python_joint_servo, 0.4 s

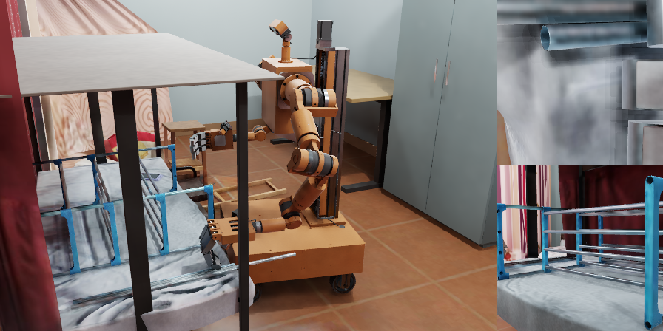R joints 54 -69 -85 -94 19 -27 90, 321 -323 216, -5 99 12, -59 -12 80, 114, tips -130 -31 146, -225 -161 109, -204 -194 105, -174 -219 94. L joints -94 -27 -15 92 84 -74 26, 402 538 30, -7 -23 -97, 63 74 -23, 36, tips -134 61 127, -131 103 125, -106 129 125, -86 156 105. Torso joints 358. Base. Camera 581 2130 964, -17 -92 -34, -98 18 0
right.servo_j([0.950, -1.202, -1.485, -1.638, 0.331, -0.479, 1.568])
right.gripper.move(0.114)
right.move_thumb(-0.130, -0.031, 0.146)
right.move_index(-0.225, -0.161, 0.109)
right.move_middle(-0.204, -0.194, 0.105)
right.move_ring(-0.174, -0.219, 0.094)
left.servo_j([-1.634, -0.473, -0.266, 1.609, 1.461, -1.295, 0.455])
left.gripper.move(0.036)
left.move_thumb(-0.134, 0.061, 0.127)
left.move_index(-0.131, 0.103, 0.125)
left.move_middle(-0.106, 0.129, 0.125)
left.move_ring(-0.086, 0.156, 0.105)
torso.move(0.358)
base.move(0.000, 0.000, 0.000)

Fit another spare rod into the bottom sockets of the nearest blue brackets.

right.move_thumb(-0.131, -0.031, 0.146)
right.move_index(-0.225, -0.161, 0.110)
right.move_middle(-0.203, -0.194, 0.105)
left.servo_j([-1.625, -0.471, -0.261, 1.617, 1.465, -1.308, 0.460])
left.gripper.move(0.034)
left.move_ring(-0.086, 0.155, 0.105)
